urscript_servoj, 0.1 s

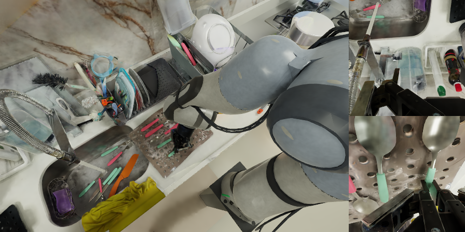R joints -8 4 13 -159 55 138 -132, 295 -174 228, -20 53 -82, -97 -4 22, 11. L joints 5 -63 5 -159 2 125 9, 346 352 594, 48 2 -88, 2 100 3, 87. Camera 131 -47 1014, 36 -26 -90, -58 -81 0
servoj([-0.1344, 0.0615, 0.2330, -2.7797, 0.9546, 2.4068, -2.3079]) # right
rq_move(224) # right
servoj([0.0796, -1.1044, 0.0952, -2.7698, 0.0336, 2.1763, 0.1566]) # left
rq_move(1) # left

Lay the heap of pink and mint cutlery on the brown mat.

servoj([-0.1276, 0.0997, 0.2357, -2.7221, 0.9812, 2.4190, -2.3103]) # right
rq_move(255) # right
